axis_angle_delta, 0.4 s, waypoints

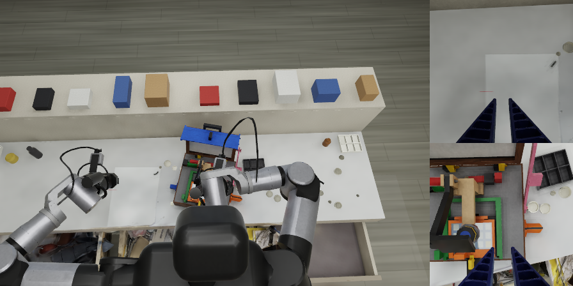R 338 -62 206, 39 -9 -92, -22 -98 0, 22. L 395 377 195, 52 -1 -86, -2 -100 0, 18. Camera -1 -26 1341, 42 -2 -91, -4 -100 1

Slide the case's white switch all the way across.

right position: -9.2 -0.8 -11.8; rotation: 0.26 0.97 0.01 7.8; gripper: 2.3
left position: 0.0 0.0 0.0; gripper: 1.9
